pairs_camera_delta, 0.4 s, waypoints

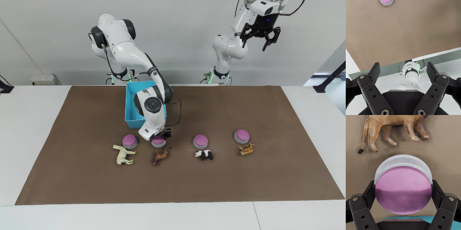R -83 140 938, -1 54 84, -100 6 -5, 79. L 374 -309 765, 0 58 81, -97 -21 15, 88. Camera 891, 2 -58 -81

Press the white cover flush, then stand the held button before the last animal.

R: position x=-9 y=+2 z=-2 rotation rx=-1.4 ry=-0.6 rz=-0.7 grip=-39 | L: position x=+1 y=-1 z=+1 rotation rx=-0.4 ry=+0.4 rz=+0.2
